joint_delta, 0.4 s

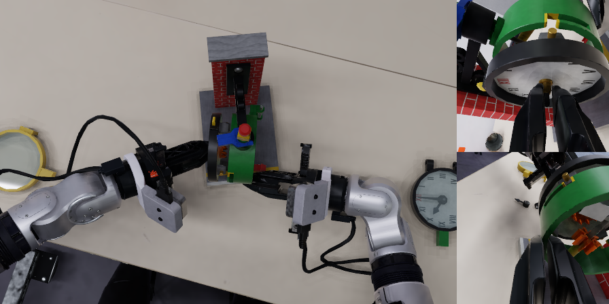R joints -38 -38 36 30 29 -41 68, 264 -40 79, -1 98 -22, 91 9 40, 5. L joints -29 59 -45 -14 14 -11 -4, 293 28 101, 54 -81 -23, -48 -7 -88, 8. Camera 142 -30 848, 20 4 -98, 18 -98 0

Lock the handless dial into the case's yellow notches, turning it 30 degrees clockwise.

R500500500500500500500495 L488505499493497513476492
